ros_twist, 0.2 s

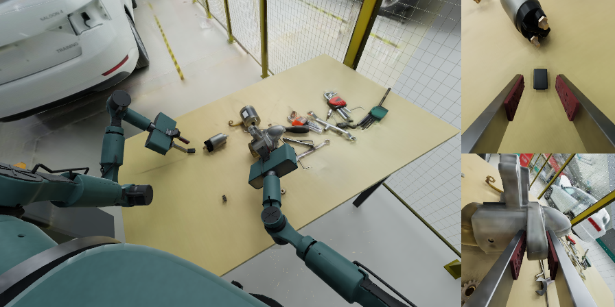R 647 176 93, 90 35 -26, 43 -65 63, 19. L 563 514 41, 24 -55 -80, -91 -40 1, 35. Base. Head 29 56. Camera 249 29 650, 46 38 -80, 45 -88 -16

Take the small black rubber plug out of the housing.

right_twist: {linear: {x: -0.009, y: 0.019, z: 0.007}, angular: {x: -0.09, y: -0.15, z: 0.10}}
right_gripper: {position: 0.000}
left_twist: {linear: {x: 0.008, y: 0.003, z: 0.058}, angular: {x: 0.00, y: 0.00, z: 0.00}}
left_gripper: {position: 0.034}
cmd_vel: {linear: {x: 0.000, y: 0.000}, angular: {z: 0.00}}
head: {pan: 0.00, tilt: 0.00}
